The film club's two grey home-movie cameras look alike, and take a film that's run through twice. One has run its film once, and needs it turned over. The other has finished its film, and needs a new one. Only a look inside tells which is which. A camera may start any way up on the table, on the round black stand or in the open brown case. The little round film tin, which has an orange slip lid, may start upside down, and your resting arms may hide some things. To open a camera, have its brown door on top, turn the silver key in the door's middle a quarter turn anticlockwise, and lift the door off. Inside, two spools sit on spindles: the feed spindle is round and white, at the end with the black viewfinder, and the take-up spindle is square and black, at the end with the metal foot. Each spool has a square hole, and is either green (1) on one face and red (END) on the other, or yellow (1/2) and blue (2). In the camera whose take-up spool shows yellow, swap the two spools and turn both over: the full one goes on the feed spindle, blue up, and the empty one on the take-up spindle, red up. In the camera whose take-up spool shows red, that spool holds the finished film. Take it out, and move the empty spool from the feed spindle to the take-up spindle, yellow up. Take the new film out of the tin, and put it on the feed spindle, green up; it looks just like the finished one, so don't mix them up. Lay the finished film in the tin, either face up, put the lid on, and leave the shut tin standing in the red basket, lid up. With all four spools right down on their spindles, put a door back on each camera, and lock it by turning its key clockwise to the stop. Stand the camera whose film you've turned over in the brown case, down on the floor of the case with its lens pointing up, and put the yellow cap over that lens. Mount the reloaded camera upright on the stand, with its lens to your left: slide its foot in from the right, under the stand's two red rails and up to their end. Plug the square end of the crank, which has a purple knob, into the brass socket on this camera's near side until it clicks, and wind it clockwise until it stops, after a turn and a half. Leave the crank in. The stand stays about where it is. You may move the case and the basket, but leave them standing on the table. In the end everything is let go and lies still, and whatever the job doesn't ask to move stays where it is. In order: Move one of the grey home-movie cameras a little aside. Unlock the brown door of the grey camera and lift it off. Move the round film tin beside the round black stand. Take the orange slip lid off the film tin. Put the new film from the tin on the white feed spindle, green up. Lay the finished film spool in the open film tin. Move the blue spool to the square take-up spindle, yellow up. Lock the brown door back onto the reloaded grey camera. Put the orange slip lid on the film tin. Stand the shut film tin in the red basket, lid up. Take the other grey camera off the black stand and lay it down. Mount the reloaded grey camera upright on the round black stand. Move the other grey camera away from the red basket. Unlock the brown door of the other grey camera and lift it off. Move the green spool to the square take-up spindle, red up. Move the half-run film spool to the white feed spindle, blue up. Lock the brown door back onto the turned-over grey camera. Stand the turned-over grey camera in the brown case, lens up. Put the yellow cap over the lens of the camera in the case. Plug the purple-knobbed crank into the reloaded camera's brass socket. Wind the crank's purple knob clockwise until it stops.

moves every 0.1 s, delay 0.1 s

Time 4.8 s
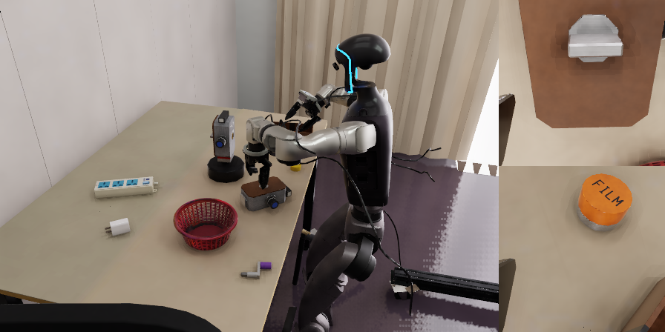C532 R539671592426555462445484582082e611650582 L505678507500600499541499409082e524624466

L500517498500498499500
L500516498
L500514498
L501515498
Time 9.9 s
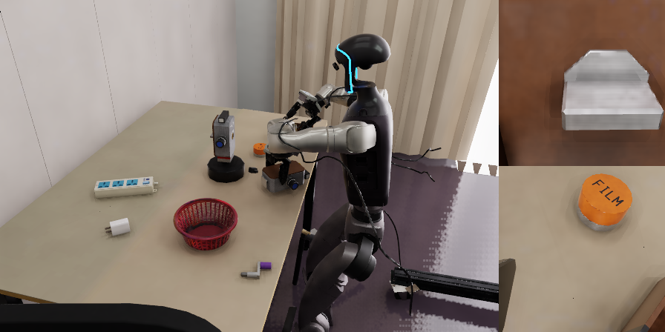C532 R539671592426555462445484582082e611650582 L521688528501600498544498410074e520630486

L500497503
L499497503
L499497503
L499498502
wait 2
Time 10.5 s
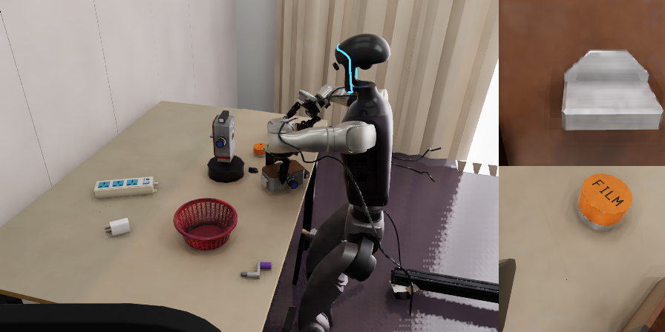C532 R539671592426555462445484582082e611650582 L521687528501600499544499410074e520631486

hold
L500502500501500500490
L500506500
L500506500
L500508499
L501510498
L501509498
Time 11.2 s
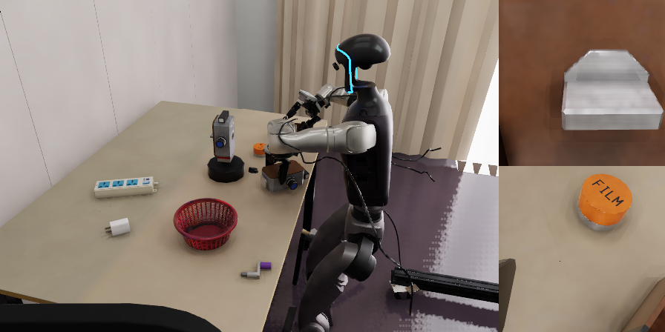C532 R539671592426555462445484582082e611650582 L521689529500600500543500410074e520631486

L501509498
L502509499
L502509498
L500500500
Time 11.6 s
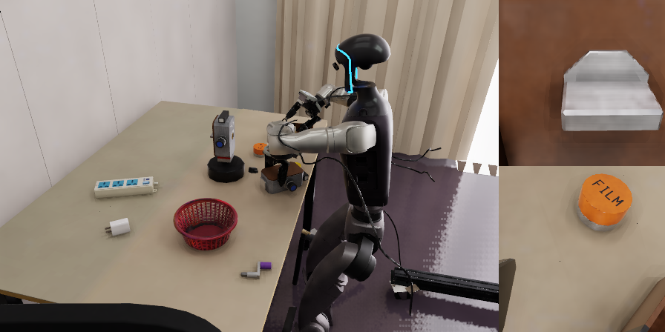C532 R539671592426555462445484582082e611650582 L520690529500600500543500410074e520632486

L500500500500500500490
hold
hold
hold
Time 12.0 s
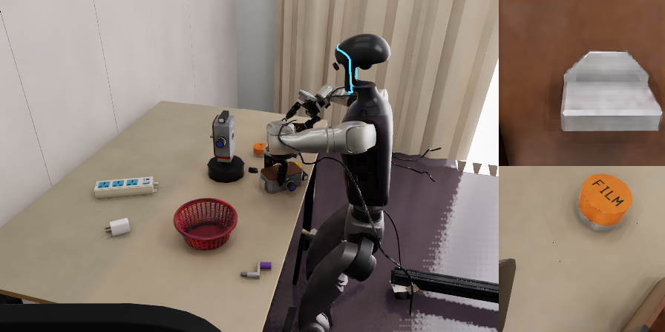C532 R539671592426555462445484582082e610649583 L520690529500600500544500410074e520632486

R500487499501492499462 L502501499500500500514
R500473497502484499462 L501501499500500500509
R498471487503478498475 L501500499500500500508
R497478476503477498493 L500499499
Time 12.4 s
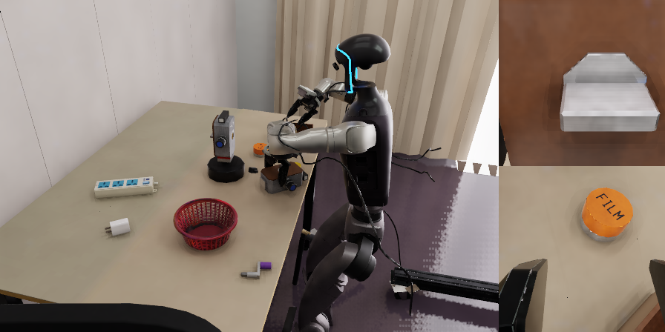C532 R538663591433557453434481572046e607645585 L520690529499600501543501410081e520631486

R495488465505477497500e489479510 L500486499
R494492461506478496500e489478509 L501473499
R496496471504485497500 L502478498
R495497471503486497500 L500481492498499498500
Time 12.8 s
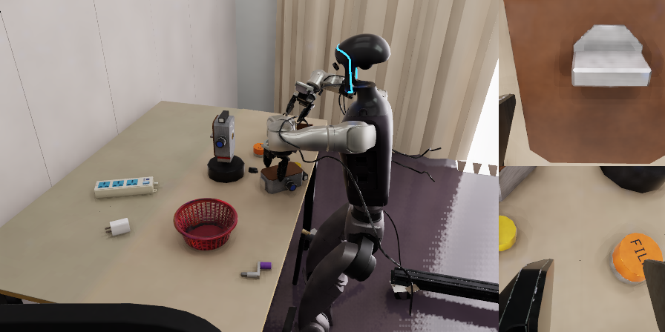C532 R536659579449562441417480551045e602639589 L519683529498600502543502410081e520628485

R494496469506484497500 L496480485496498497500
R493494467509482497500e481483506 L489482475496496496500
R496499471509485495500e483483505 L487491468496495495500
R497501475508488495500 L485496464496495495500
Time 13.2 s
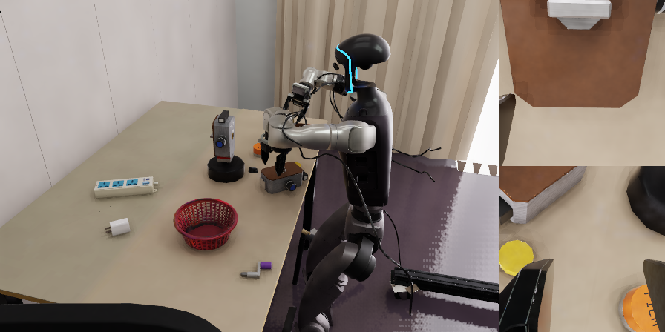C532 R534657569462569439408478532045e596636590 L515677522500600498548498412081e521624479

R496500474507488495500 L485498465499494494500e506492472
R496500476508488496500 L484499464501493494500e508492470
R496501478509489496500 L485500464503492493500
R496500478510489496500e477486499 L484500465506491494500
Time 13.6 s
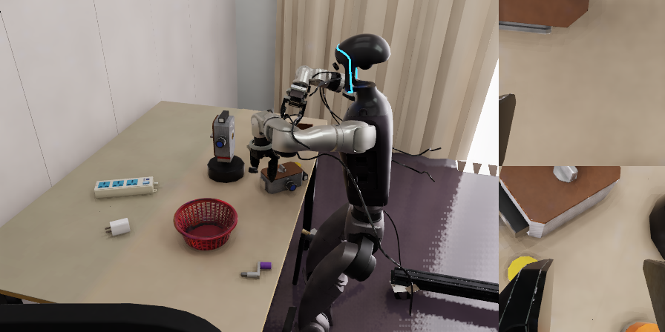C532 R532655559474575439403479515045e588632591 L509675509505600498555496417081e523621469

R495499477512488496500e474483498 L484499465508490494500
R496501479511490495500 L485498469509491495500
R496502476511490495500 L484498470512491497500
R494500476514489496500 L483498469514490498500
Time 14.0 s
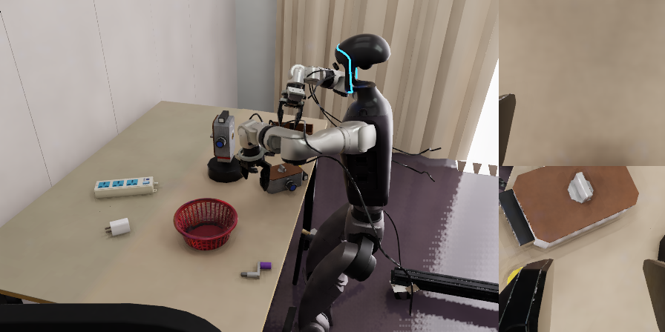C532 R531654551486583446402482498045e579628589 L503675497510599509565500424081e527621459

R495499481512491497500 L487498476512492498500
R494499480514492497500e473478487 L494498489507496499500
R493497477516491498500e469472481 L499500498503499499500
R491497470519489498500
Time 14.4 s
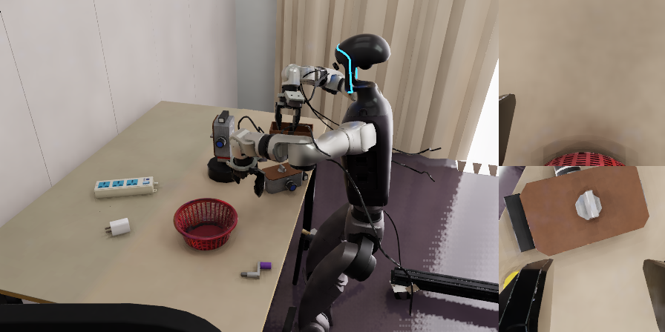C532 R528652542493591460403484480045e568623584 L499674491509598519570507429081e530621455

R492502470519490496500 L501502499
R491514480521492498500 L501502499
R491524488521493499500 L501502500
R493521496515496500500e488487482 L502501500
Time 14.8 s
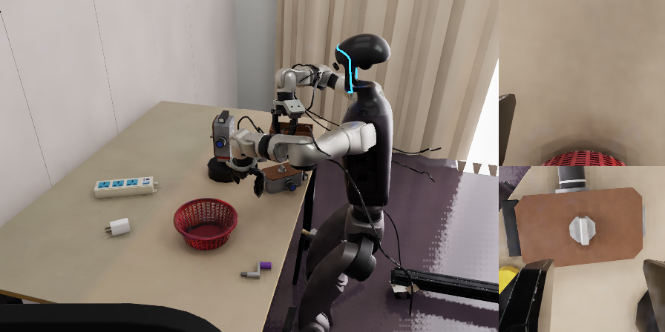C532 R527656532503598481407495463045e557617575 L499674491510598519570507429081e530621455

R493518501511498502500e494487488
R496518503508499501500
R498520501507498501500
R497515500506498502500
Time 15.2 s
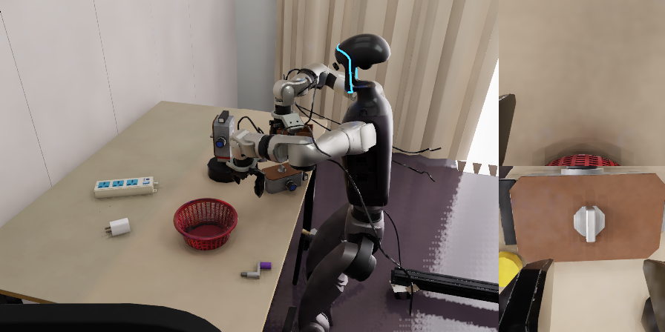C532 R527663532504600492409500459045e554615570 L499674491510597520570507429081e530622455

R495512502505499503500e497493493
R495510502504499502500e498491493
R497508501504499501500
R497508500503500501500
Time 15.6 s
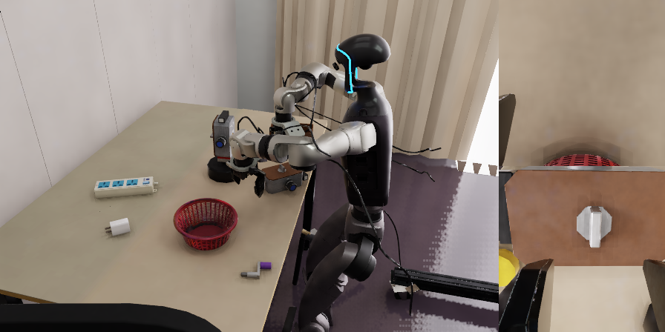C532 R527667533503600497409501458045e553614569 L499674491510597520570507429081e530622455

R496506500504499502500
R495505501504499502500
R495503501503500502500
R493500501502501503500e500493496
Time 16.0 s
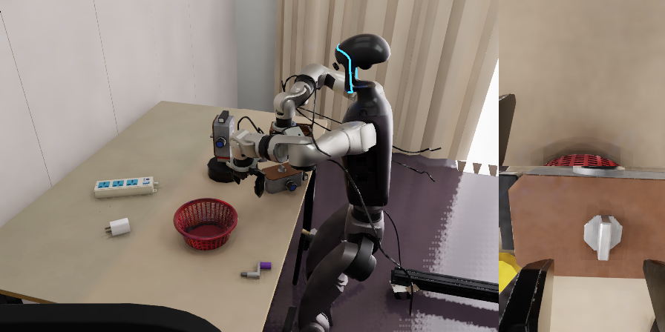C532 R528670532505600500410504456045e552614567 L499674491510597520570507429081e530622455

R494498501501501503500e500492497
R496498501
R496498500
R495497500
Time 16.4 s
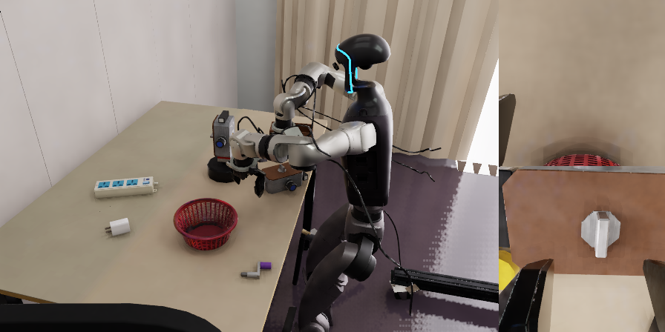C532 R527670533503600501410503457045e552613567 L499674491510597520570507429081e530622455

R495497500
R498498500
hold
hold
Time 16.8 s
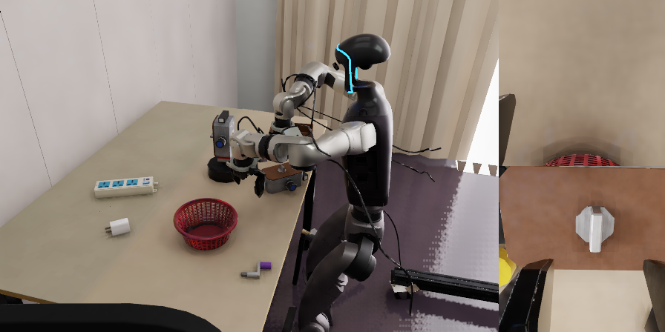C532 R526670533502600501410502457045e552613566 L499674491510597520570507429081e530622455

hold
hold
R500509499499499501485
R501516498499499502485
R502520498499499502491
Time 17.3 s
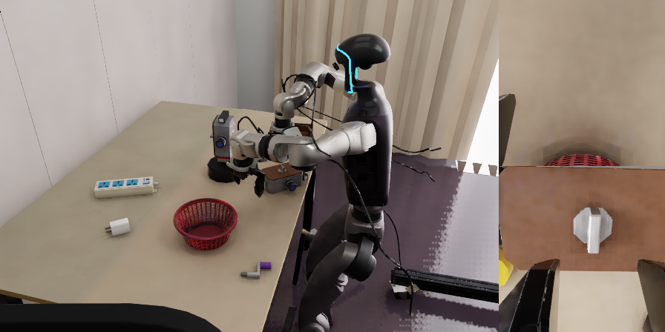C532 R526672532501600500410501456032e552614566 L499674491510597520570507429081e530622455

R501515499
R500512500
R499511500
R500511500
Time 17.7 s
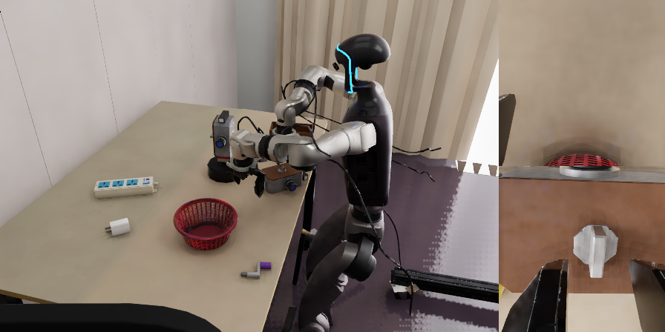C532 R527676532500600499411500455031e551616566 L499674491510597520570507429081e530622455

R499510500
R499510501500501501500
R499510501
R499508501
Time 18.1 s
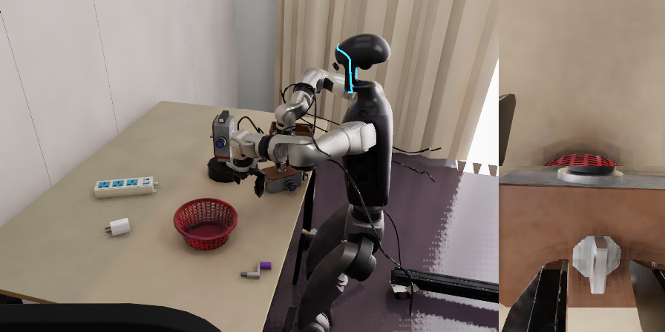C532 R526679532499600499410499456031e551618566 L499674491510597520570507429081e530622455

R500505500
R500503500
hold
hold
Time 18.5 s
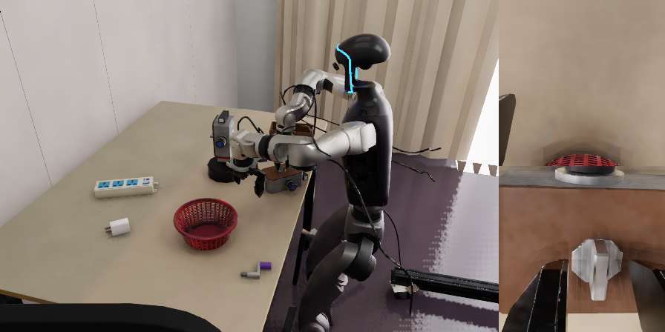C532 R526680531499600499410499456031e551619566 L499674491510597520570507429081e530622455

hold
hold
hold
hold
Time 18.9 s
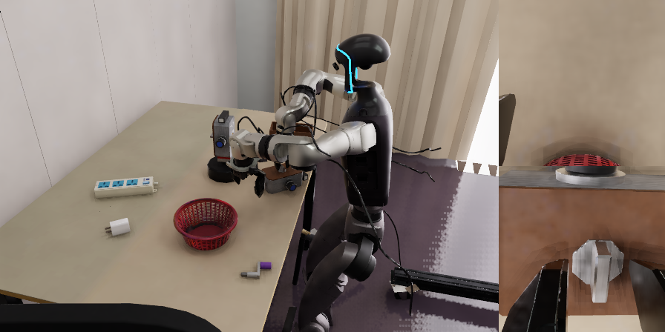C532 R526681532499600500410499456031e551619566 L499674491510597520570507429081e530622455

hold
R500500500500500500469
R500500500500500500469
R500500500500500500482
R500500500500500500494
